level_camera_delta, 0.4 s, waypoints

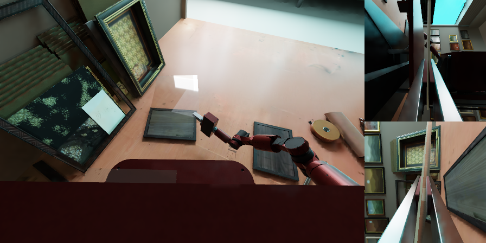R 91 739 553, -71 0 71, -1 100 0, 6. L -316 539 -14, 96 0 28, 0 -100 0, 2. Base. Camera 907, 1 83 56, 100 -1 0

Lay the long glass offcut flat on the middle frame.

R500501500499500500494 L498498496500500500498 B500500500
